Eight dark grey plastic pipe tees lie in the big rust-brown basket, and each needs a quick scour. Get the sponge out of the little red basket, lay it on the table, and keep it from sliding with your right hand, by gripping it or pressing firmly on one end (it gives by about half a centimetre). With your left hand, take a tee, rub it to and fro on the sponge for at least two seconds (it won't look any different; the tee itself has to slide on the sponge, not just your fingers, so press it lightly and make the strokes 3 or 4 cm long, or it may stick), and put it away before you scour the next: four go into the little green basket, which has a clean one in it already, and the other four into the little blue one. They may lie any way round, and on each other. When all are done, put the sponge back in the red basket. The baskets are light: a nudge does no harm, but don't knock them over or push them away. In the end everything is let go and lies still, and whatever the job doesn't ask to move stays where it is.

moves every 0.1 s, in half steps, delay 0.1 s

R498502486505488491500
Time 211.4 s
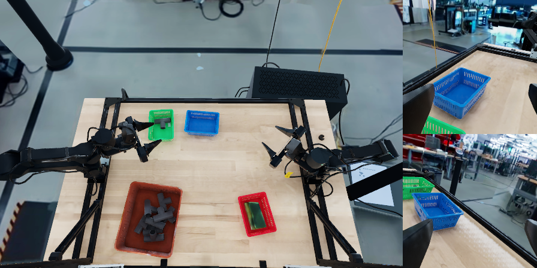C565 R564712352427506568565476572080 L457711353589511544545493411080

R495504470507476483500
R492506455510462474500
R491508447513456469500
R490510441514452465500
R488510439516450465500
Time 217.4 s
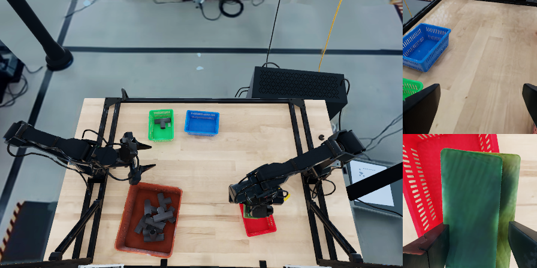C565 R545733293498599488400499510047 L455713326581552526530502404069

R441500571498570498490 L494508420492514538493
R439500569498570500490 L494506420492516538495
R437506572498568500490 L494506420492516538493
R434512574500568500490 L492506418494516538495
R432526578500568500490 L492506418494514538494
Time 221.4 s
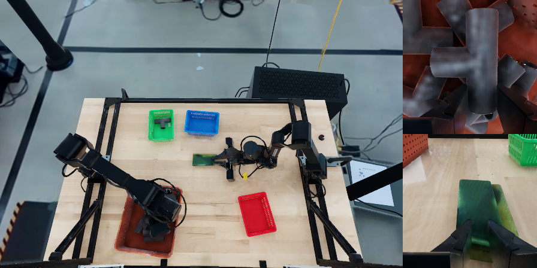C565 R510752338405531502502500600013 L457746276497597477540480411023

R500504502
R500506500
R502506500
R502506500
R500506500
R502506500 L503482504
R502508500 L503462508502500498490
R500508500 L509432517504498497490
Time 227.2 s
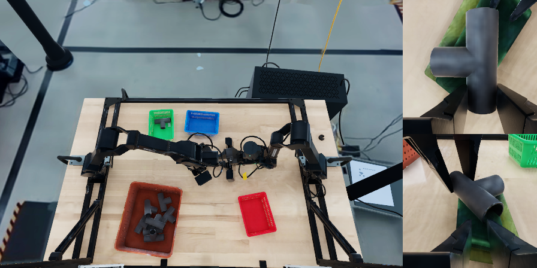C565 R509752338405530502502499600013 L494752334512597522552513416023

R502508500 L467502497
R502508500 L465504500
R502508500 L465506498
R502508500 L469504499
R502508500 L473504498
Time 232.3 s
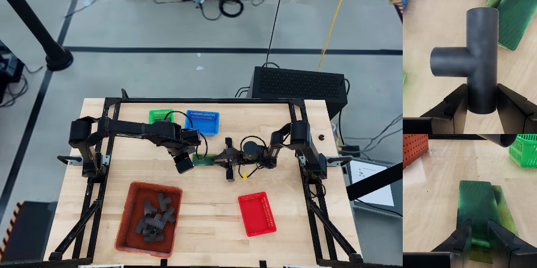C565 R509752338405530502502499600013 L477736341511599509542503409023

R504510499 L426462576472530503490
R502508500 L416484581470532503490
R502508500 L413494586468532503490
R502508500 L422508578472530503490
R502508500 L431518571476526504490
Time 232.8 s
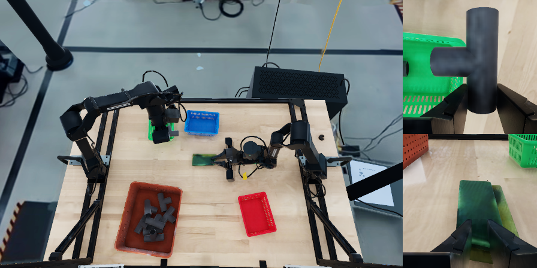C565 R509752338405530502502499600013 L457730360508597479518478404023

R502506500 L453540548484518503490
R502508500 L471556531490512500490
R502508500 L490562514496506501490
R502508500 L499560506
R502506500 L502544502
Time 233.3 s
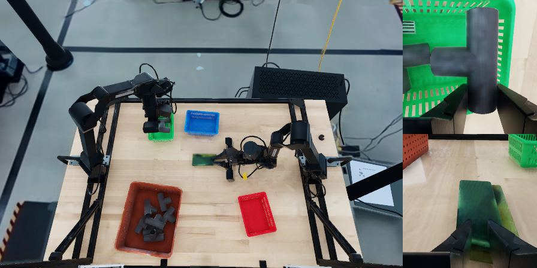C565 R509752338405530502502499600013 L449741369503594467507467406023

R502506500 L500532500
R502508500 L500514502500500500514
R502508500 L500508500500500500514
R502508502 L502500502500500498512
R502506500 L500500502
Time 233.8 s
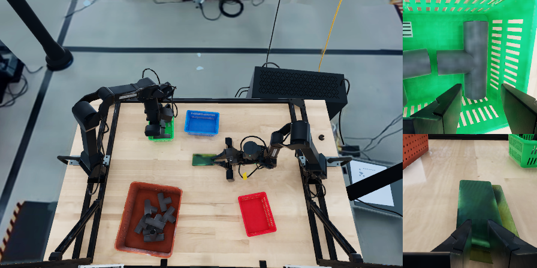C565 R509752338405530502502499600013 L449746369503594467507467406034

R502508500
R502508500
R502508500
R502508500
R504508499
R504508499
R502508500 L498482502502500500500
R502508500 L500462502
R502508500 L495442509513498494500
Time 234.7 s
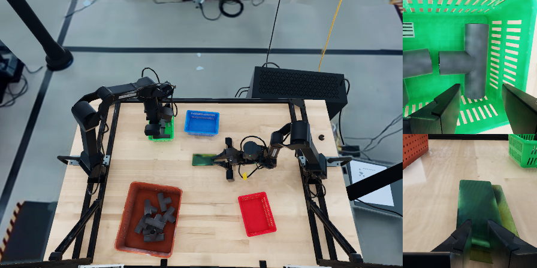C565 R509752338405530502502499600013 L449744369504594467507467406035

R504508501 L493436517522496488500
R502506500 L487434529535496482508
R502508500 L486436535541494477508
R502508500 L485446533539494477508
R502508500 L487456529535496480505
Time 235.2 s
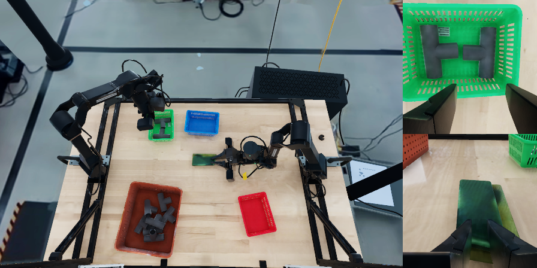C565 R509752338405530502502499600013 L446729375518598492507490401042

R502508500 L492478515519498491500
R502508500 L497492505506500497500
R502508500
R502508500
R504508499
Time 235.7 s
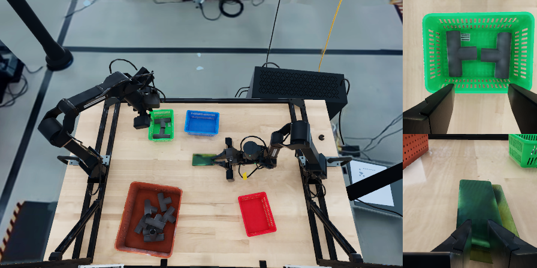C565 R509752338405530502502499600013 L445725378524597503508501400045

R502508500
R502508500
R502508500
R504508499 L504500475499486504500
R504508499 L508502450495472509500
R502508500 L509500423492456512500
R502508500 L509500411490448514500
R502508500 L513500398489444516500
R504508501 L512500394487442518500
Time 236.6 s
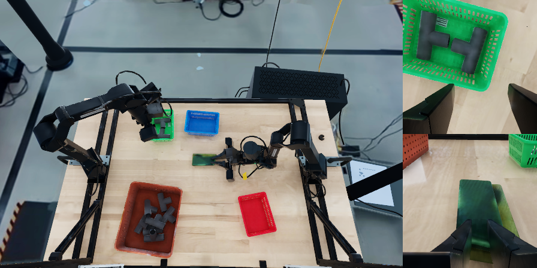C565 R509752338405530502502499600013 L447725362514599505538499407045

R502506500 L510498393487440518500
R502508500 L512498392489440518500
R502508500 L512498394489440518500
R502508500 L512498392489440518500
R504508501 L512498392487440520500
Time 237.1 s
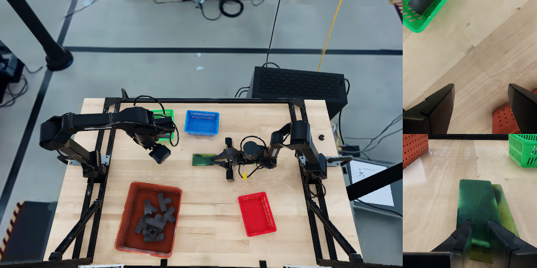C565 R509752338405530502502499600013 L450724336496600499578503438045

R502506500 L514498392487440520500
R502508500 L512498392487440520500
R502508500 L512496390489442520500
R504508499 L512496394489442520500
R502506500 L513496398489444518500
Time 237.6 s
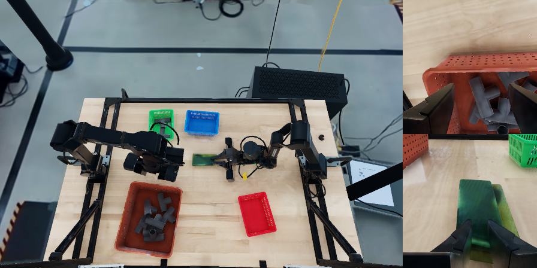C565 R509752338405530502502499600013 L453724309483597485598515484045

R502508502 L510498415491454516500
R502508502 L509498432492462514500
R502506500 L506498462495480507500
R502506500 L502500487498494502500
R502508502
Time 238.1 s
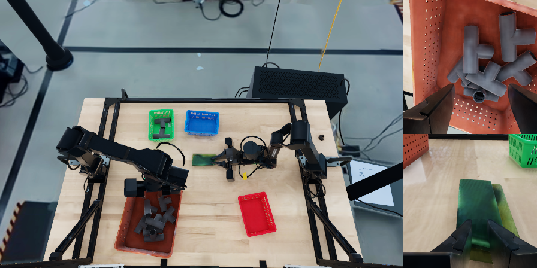C565 R509752338405530502502499600013 L455723293479594473596525514045

R502508500
R502506500
R504510499
R502508500
R504508499
R504508499 L494518487498500500500
R502508500 L488536476496498499500
R502508500 L480556465494498499500
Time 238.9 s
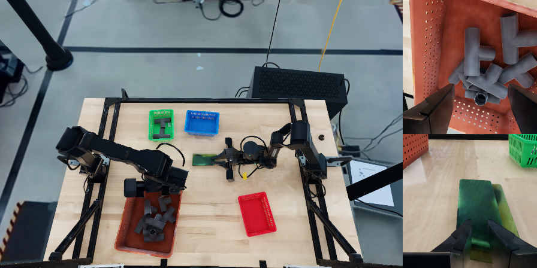C565 R509752338405530502502499600013 L454726292479594473596526513045

R502508500 L479564461494498499500
R504508499 L479566463494498499500
R502508500 L482560468
R502508500 L488552476
R502508500 L491546481
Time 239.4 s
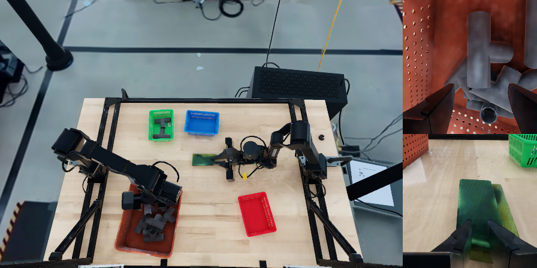C565 R509752338405530502502499600013 L449741283480593469596525513045

R504508499 L494536487
R502508502 L494528491
R502508500 L497514494498500500460
R502508500 L498508498498500500460
R502508500 L500502498500500500466
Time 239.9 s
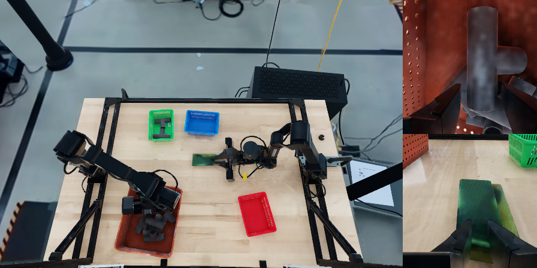C565 R509752338405530502502499600013 L447748281480593468596525513028

R502508500 L500500500500500500478
R504508499 L500500500500500500478
R502506500 L500500500500500500478
R502508500
R502508502
R504508499
R502508500
R504508499
R502508500
R502508500
R504510499 L501482504
R502508502 L503462506502500498490
R502512500 L510434512505500493490
R502512500 L516416520509502490490
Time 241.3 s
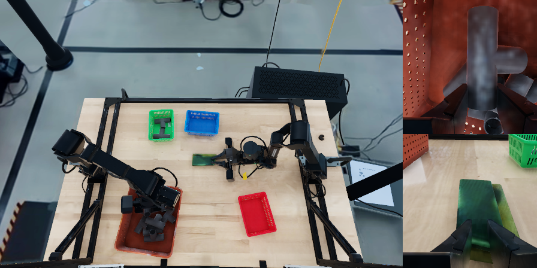C565 R509752338405530502502499600013 L448743281481593469596524514023

R504512501 L526404532512504488490
R504510499 L531402541516504487490
R502508500 L542418554521506480490
R504510499 L552438564524508476490
R502508500 L566466578530508473490
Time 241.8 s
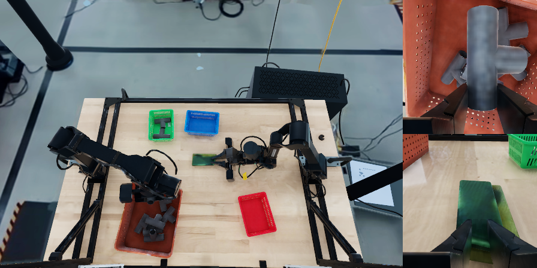C565 R509752338404529502502499600013 L456722291491598482599511512023

R502508500 L574484587533510470490
R504510499 L573502585533510470490
R504510499 L573510581529510471490
R504508499 L563528572525506478490
R504508499 L555538564521506482490
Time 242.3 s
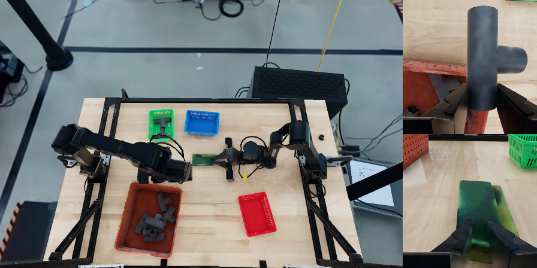C565 R509752338404529502502499600013 L473721311515599507599485503023

R504510499 L548550555518506485490
R504510499 L547556551514504487490
R504510499 L545558547512504488490
R504510499 L545558549512504488490
R504510499 L540556546512504490490
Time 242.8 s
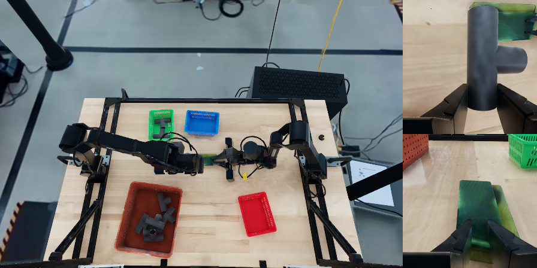C565 R509752338404529502502499600013 L485734324528594518596473495023

R504510499 L538556542512502490490
R504510499 L528550532509502492490
R504510499 L520546523507502495490
R504510499 L512534512
R504508499 L505526503
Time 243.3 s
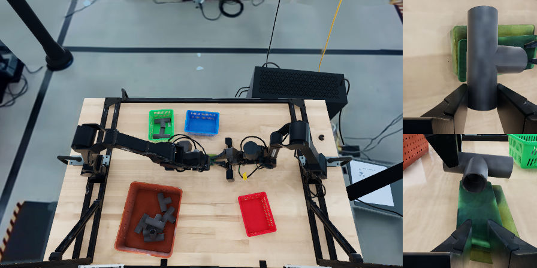C565 R509752338404529502502499600013 L492747333534591525594467491023

R504510499 L502512500
R504510499
R504510499
R504510499
R504510499
R504510499
R504510499
R504510499
R504510499
R504510499 L484506501
R504508499 L469512499
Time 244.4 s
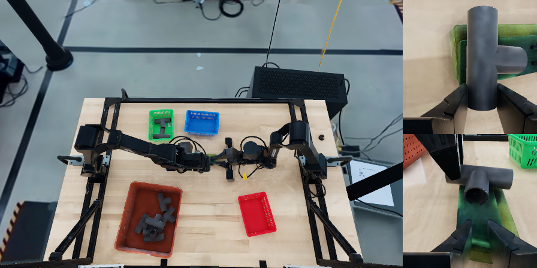C565 R509752338404529502502499600013 L493750333535590525594467490023

R504510499 L464518500
R502510500 L470510501
R504510499 L490506500
R502508500 L506504499
R504510499 L520502501
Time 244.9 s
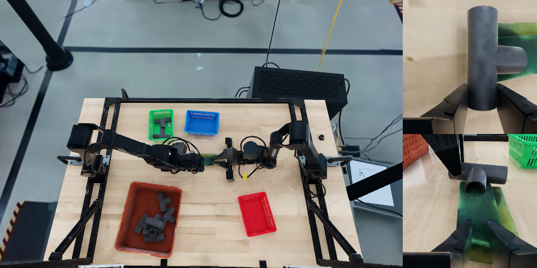C565 R509752338404529502502499600013 L488751333535590526594466490023

R504510499 L529502501
R502508500 L532500499
R504510499 L533502501
R502508502 L526502500
R502508500 L520502501
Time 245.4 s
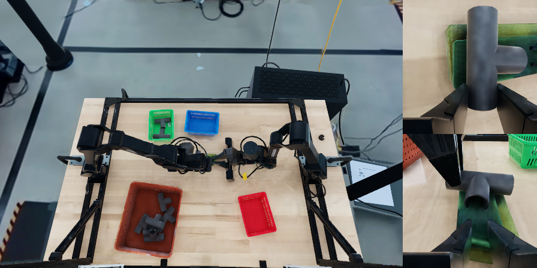C565 R509752338404529502502499600013 L495751333535590526594466491023

R502508500 L502504500
R504510499 L487502498
R504508499 L473504498
R502508500 L467504499
R504510499 L462506502
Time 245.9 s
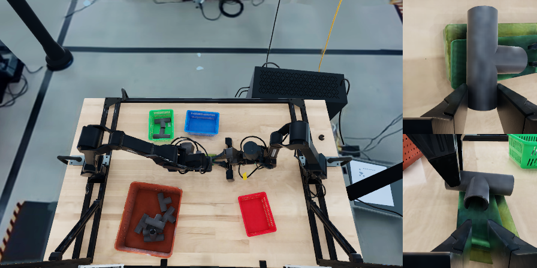C565 R509752338404529502502499600013 L494751333535590526594466491023

R504510499 L464506500
R504510499 L469506499
R504510499 L474506500
R504510499 L494502499
R504510499 L508502501
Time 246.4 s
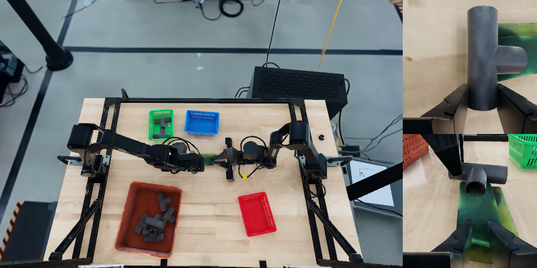C565 R509752338404529502502499600013 L487751333535590525594466490023

R504510499 L522502500
R504510501 L528502499
R504510499 L530502499
R502508500 L531502501
R504510501 L527502502
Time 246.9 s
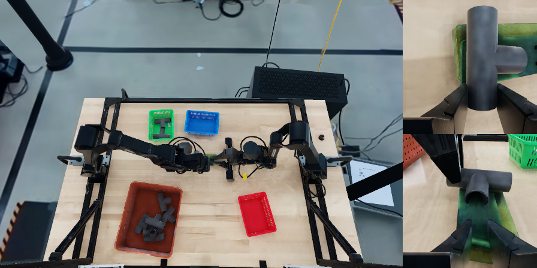C565 R509752338404529502502499600013 L493751333535590526594466491023

R502508500 L522502500
R504510499 L504502499
R502508502 L486504498
R504510499 L471504499
R502508500 L470504501
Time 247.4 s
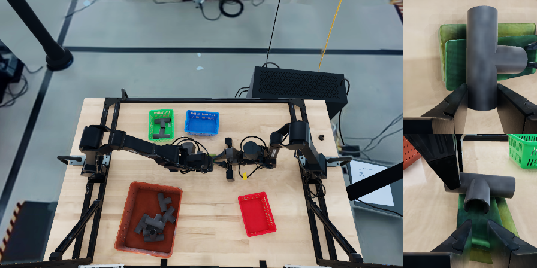C565 R509752338404529502502499600013 L495751333535590525594466491023

R504510501 L480504499
R504510499 L482506499
R504510499 L480504499
R504510501 L478506502
R504510499 L484504501
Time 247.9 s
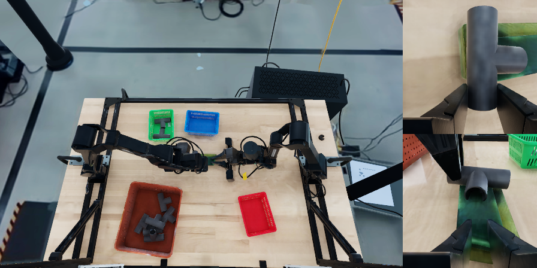C565 R509752338404529502502499600013 L490751333535590525594466490023

R504510499 L488504500
R504508499 L490504500
R504510499 L488504500
R504510499 L486504500
R504510499 L486506500
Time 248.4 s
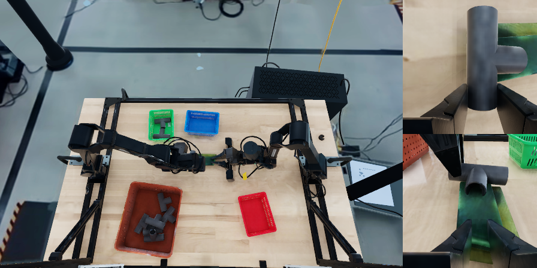C565 R509752338404529502502499600013 L488751333535590525594466490023

R504510499 L492504499
R504510499 L494504499
R504510499 L496504501
R504510499 L496504501
R504510499 L500500500
R504510499 L500500500
R504510499
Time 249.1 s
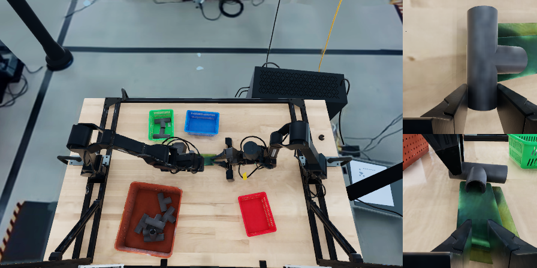C565 R509752338404529502502499600013 L487751333535590525594466490023

R504510499
R504510499
R504510499
R502508500
R504508499
R504510501
R502508500
R504510499
R504510499
R504508499
R502508500 L495484505502502500490
R504510499 L492468512502504502490
R504510499 L476452528505512505490
R504510499 L467444544509518507490
